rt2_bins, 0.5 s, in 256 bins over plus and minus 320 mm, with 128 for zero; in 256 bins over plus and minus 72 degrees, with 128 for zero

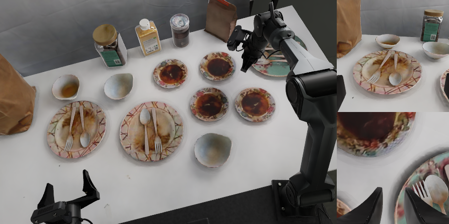R 470 -331 87, 19 -2 -98, 71 -69 15, 23. L 182 312 177, 98 7 -19, 8 -100 4, 100. Camera -19 -13 838, 44 1 -90, -23 -97 -12

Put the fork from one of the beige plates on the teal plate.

0 108 184 132 136 135 88 197 128 128 128 128 128 128 0
